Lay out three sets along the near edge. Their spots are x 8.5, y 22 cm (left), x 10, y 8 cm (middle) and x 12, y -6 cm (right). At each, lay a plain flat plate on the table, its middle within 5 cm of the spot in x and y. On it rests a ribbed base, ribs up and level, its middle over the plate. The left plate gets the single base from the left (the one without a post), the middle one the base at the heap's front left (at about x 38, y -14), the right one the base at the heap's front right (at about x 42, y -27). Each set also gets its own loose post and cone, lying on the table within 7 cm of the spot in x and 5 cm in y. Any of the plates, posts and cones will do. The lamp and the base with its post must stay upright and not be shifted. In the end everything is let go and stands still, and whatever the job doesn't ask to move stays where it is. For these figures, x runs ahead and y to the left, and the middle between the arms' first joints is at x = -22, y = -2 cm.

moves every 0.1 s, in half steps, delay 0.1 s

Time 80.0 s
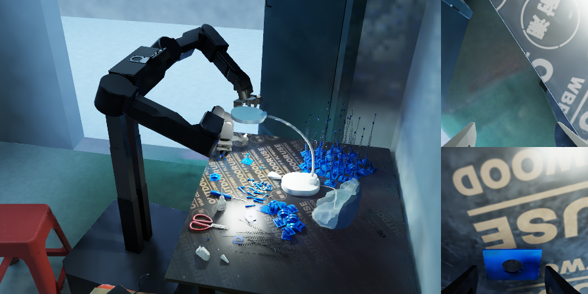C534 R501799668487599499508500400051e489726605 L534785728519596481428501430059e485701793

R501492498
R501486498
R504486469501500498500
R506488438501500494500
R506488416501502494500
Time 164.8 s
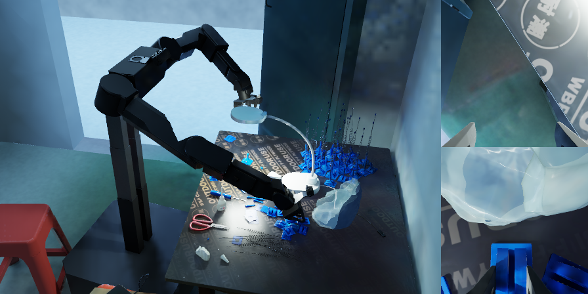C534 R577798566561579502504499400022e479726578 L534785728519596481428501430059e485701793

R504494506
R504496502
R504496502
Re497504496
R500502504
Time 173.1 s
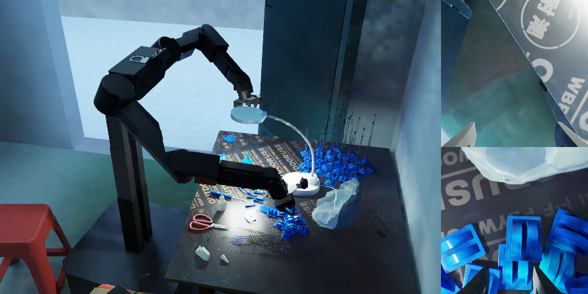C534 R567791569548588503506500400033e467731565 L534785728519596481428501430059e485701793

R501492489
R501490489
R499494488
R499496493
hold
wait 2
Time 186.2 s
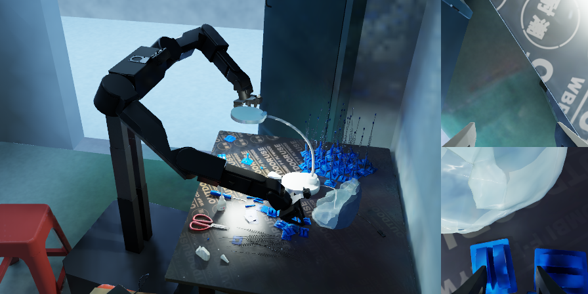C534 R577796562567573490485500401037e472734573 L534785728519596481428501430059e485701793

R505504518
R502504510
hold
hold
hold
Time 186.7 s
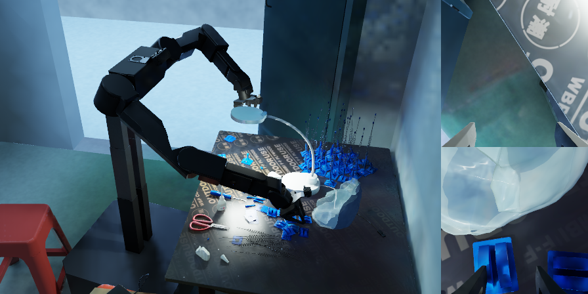C534 R577797564567573491485501401037e473734574 L534785728519596481428501430059e485701793

R502496496
R504490497
R504488495
R508484497
R510482503
R514482512
R515484519
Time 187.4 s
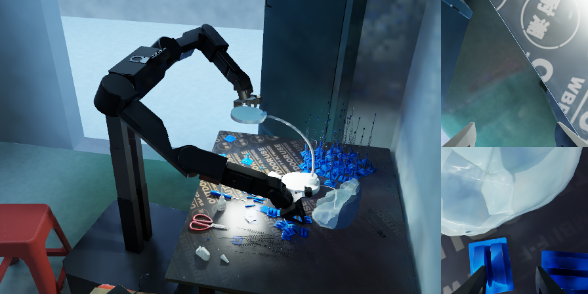C534 R578796563566575490485500401037e473733574 L534785728519596481428501430059e485701793

R514488520
R513490515
R510494512
R508494506
R508490502
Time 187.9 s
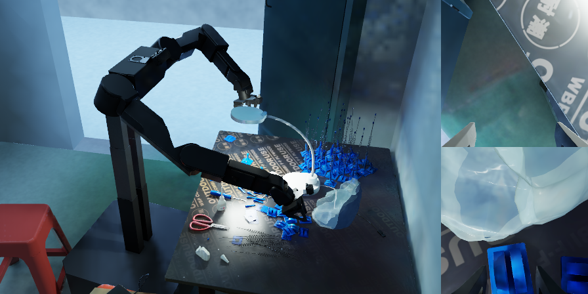C534 R579796567566575491485501401037e475733576 L534785728519596481428501430059e485701793

R505490498
R504490500
R505490503
R505492503
R504492500
R504492502
R504496502
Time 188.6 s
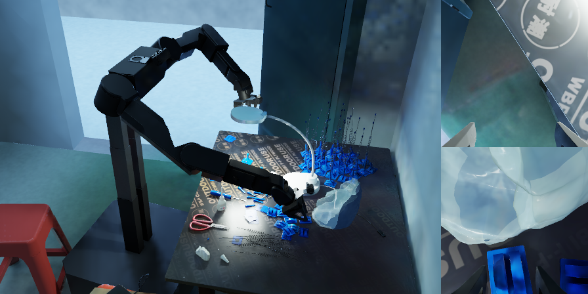C534 R580795566566574490485501401037e475733576 L534785728519596481428501430059e485701793

hold
hold
hold
hold
hold
hold
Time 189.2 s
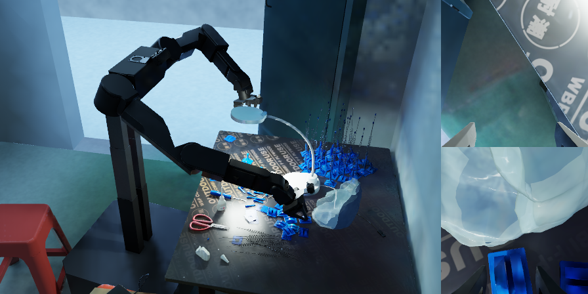C534 R580795567566574491485501401037e475732576 L534785728519596481428501430059e485701793

hold
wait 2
R496506498499500502505
R494510499499500502505
R495512502
R492516503
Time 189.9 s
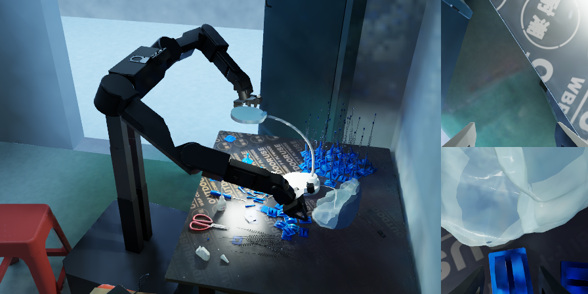C534 R580795567567574490485500401041e475732577 L534785728519596481428501430059e485701793

R492516503
R494514504
R493514501
R492514503
R492514503
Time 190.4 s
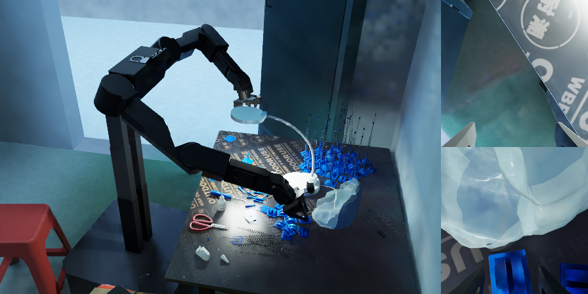C534 R580795567567574490485500401041e475733577 L534785728519596481428501430059e485701793

R493516501
R493516501
R493514501
R493512501
R495508502
hold
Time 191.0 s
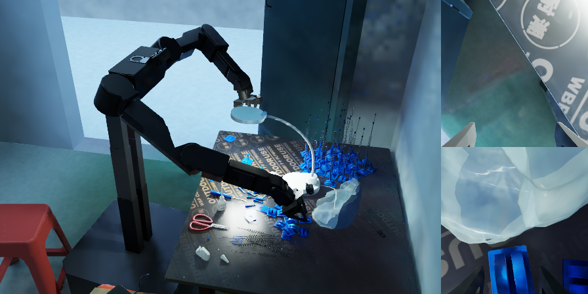C534 R579797567566574490485500401041e475733577 L534785728519596481428501430059e485701793

hold
hold
R501498498
R501498498
R500498496
hold
R502498496
R501498498
hold
R500500500
R498504499
R498504499
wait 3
R498502499500500500475
R498502499500500500475
R499502502500500500487
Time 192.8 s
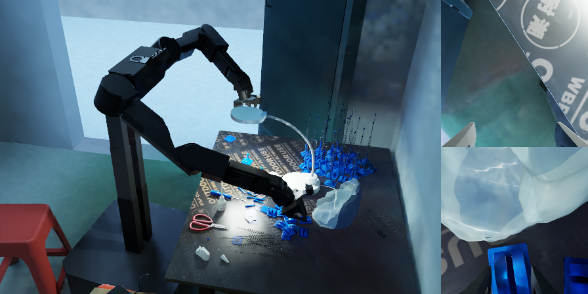C534 R579797567567574490485500401024e475733577 L534785728519596481428501430059e485701793

R499504502500500500493
R498504499500500500493
R498504499500500500493
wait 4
R500498500
R503494499
R504486500
R508478497
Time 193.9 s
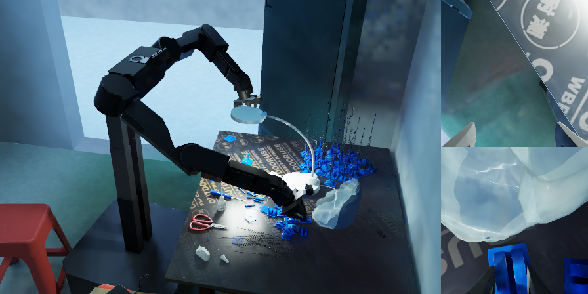C534 R579797567566574490485500401023e475733577 L534785728519596481428501430059e485701793

R513472497
R516466499
R511474496
R511474496
R511478496
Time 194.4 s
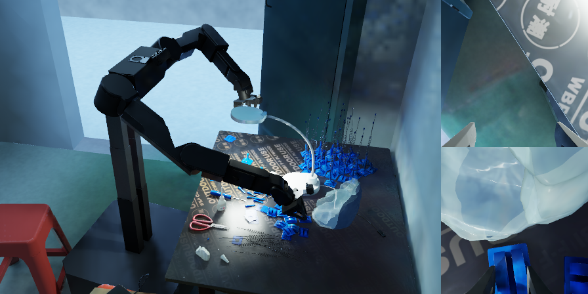C534 R579796567565575490486500401023e475733577 L534785728519596481428501430059e485701793

R513478502
R512478499
R511478496
R508482497
R504492500
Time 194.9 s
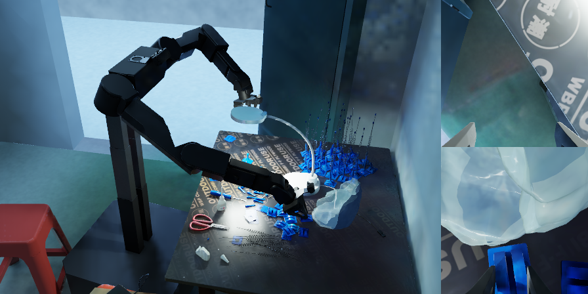C534 R580794567566574490486500401023e475732576 L534785728519596481428501430059e485701793

hold
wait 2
R498488499
R496478498
R490472502501502498490
R474480489501508498490
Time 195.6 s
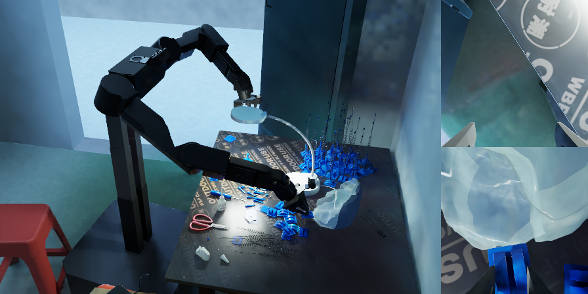C534 R581789568566575489484499401023e473733574 L534785728519596481428501430059e485701793

R463490489502508496490
R453510495503508499490
R456510498502508501504
R465500498501508498490
R475494497500506496493
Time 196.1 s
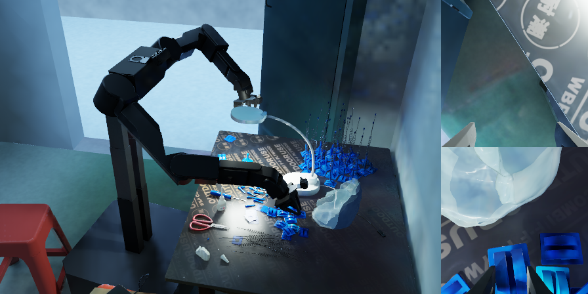C534 R572788565565574483475500403023e466738568 L534785728519596481428501430059e485701793

R478500496501504498493
R478506491500504500493
R478506489
R477508489500504500490
R480508490
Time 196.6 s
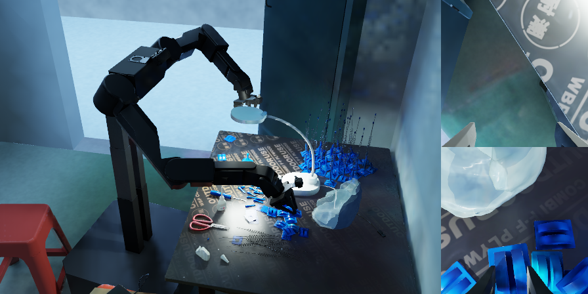C534 R568788565565574481472500404023e462741565 L534785728519596481428501430059e485701793

R484510492500502500504
R485512490
R486510488499502502490
R488510488
R493504492500502500504
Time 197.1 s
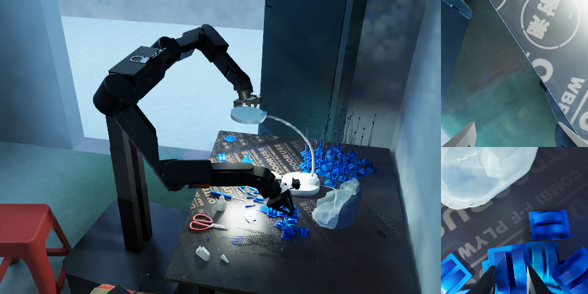C534 R566789565564574480471500404023e460742564 L534785728519596481428501430060e485701793

R493504492
R493504492500500500490
R493506492
R493506492500502500504
R495504496
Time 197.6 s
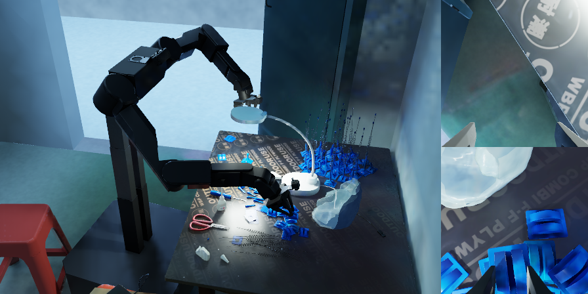C534 R566789564564574480470500405023e460742564 L534785728519596481428501430060e485701793

R500500500500500500490
hold
R501498498500500500504
R499502497
R498506495500500500490
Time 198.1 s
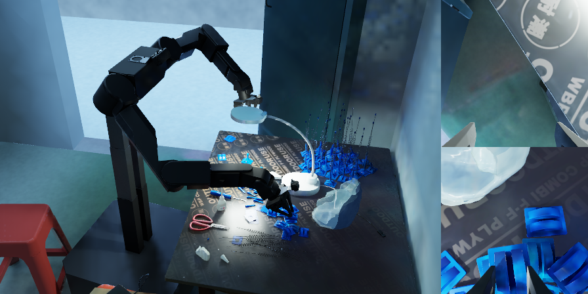C534 R565790564564574480470500405023e459743564 L534785728519596481428501430060e485701793

R496512494
R495518493500502500504
R495520496
R495520496501502503490
R497514496
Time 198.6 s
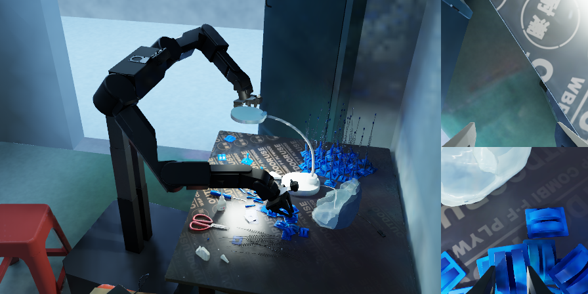C534 R565791563565573480471500404023e459743564 L534785728519596481428501430060e485701793

R498510499501500503504
R499508502
R498508499501502503490
R498508499
R501506503500500500504
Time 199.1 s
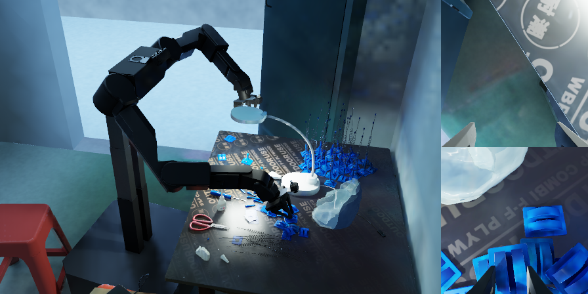C534 R565791563565573480471500404023e459743564 L534785728519596481428501430060e485701793

R500504504
R500504504501500503490
R498504504
R500502500500500500504
hold
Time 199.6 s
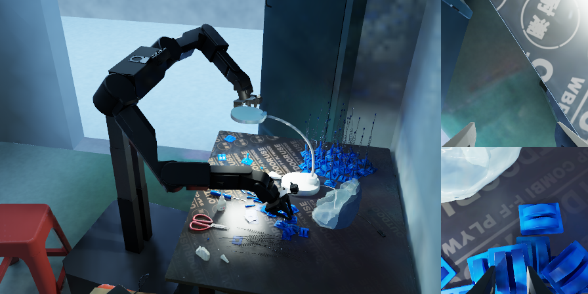C534 R565792562564574480470500405023e459743564 L534785728519596481428501430060e485701793

R501500503500500500490
R501502503
R499506502500500500504
R499508502
R499510502500500500490
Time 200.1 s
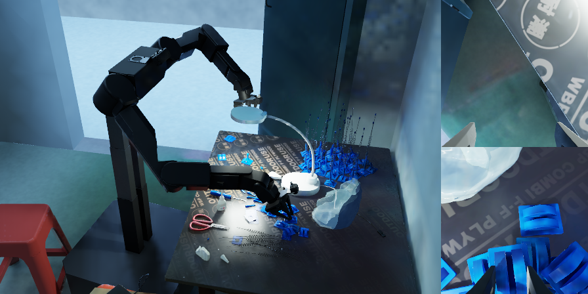C534 R565792562565573479470500405023e459743564 L534785728519596481428501430060e485701793

R498510504
R498506504501500503504
R500504504
R501502503500500500490
R503500504
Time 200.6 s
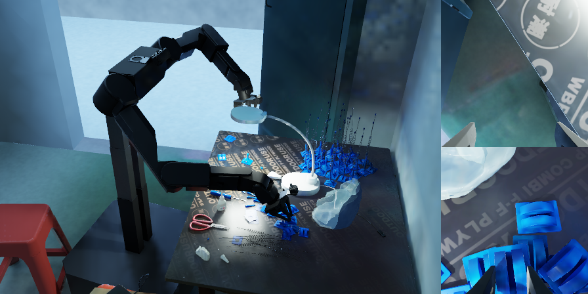C534 R564793561564574479469499405023e459744564 L534785728519596481428501430060e485701793

R502500505500498500504
R502500505
R503500504500500500490
R503500504
R502500505501500498504
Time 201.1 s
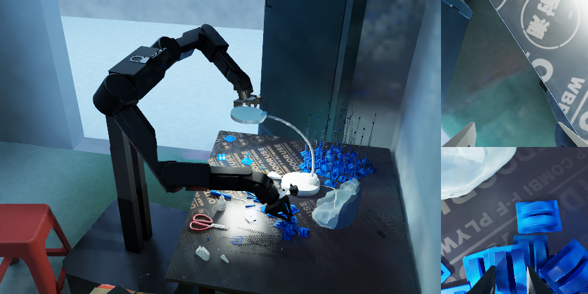C534 R565793562564574479470500405023e459744564 L534785728519596481428501430060e485701793

hold
R499500502500498500490
hold
R498500499500500500504
hold
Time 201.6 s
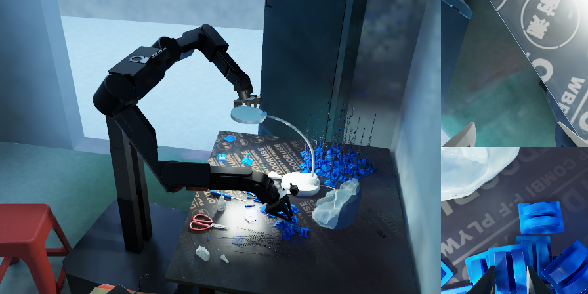C534 R565793562565574479470500405023e459744564 L534785728519596481428501430060e485701793

R502500501
R501502503500500500490
R503500504
R502500505500500500504
R502500505
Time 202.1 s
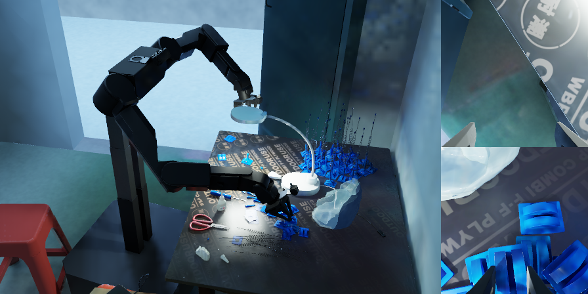C534 R565793562564574479470500405023e459744565 L534785728519596481428501430060e485701793

R502500505
R504500506500498500490
R502500505
R502500501500500500504
hold
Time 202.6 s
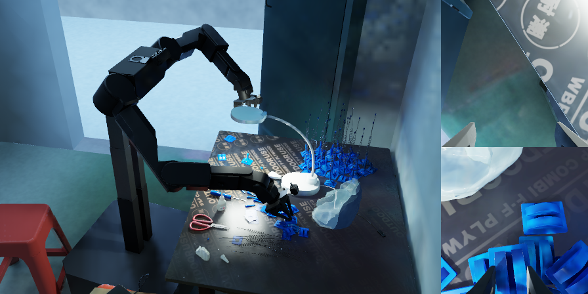C534 R565793563565574480470500405023e459744565 L534785728519596481428501430060e485701793

hold
R499500497500500500490
hold
R499500497500502500514
R499500497500500500508
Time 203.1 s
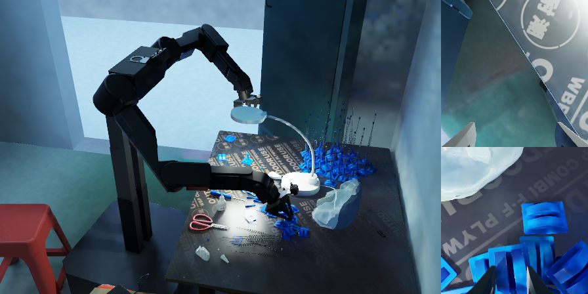C534 R565793563565574480470500405025e459744565 L534785728519596481428501430060e485701793

hold
hold
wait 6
R499496497500502500507
R500494500500502500507
R501486503500500500505
